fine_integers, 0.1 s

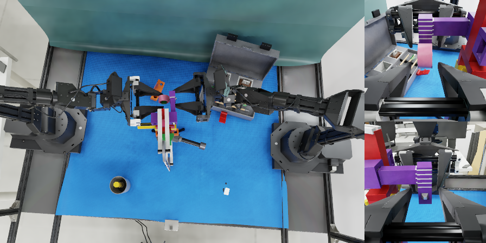R 71 12 299, -14 99 0, 99 14 -5, 37. L 64 61 283, 14 -98 -13, -99 -15 4, 36. Camera -195 -21 1047, 25 1 -97, 8 -100 1
7078,1176,29917,-11286,-12401,-10704,3663,6378,6119,28255,14356,-11985,12123,3599

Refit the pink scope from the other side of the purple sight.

6971,1233,30031,-11235,-12444,-10711,3572,6358,6095,28280,14342,-11974,12135,3556
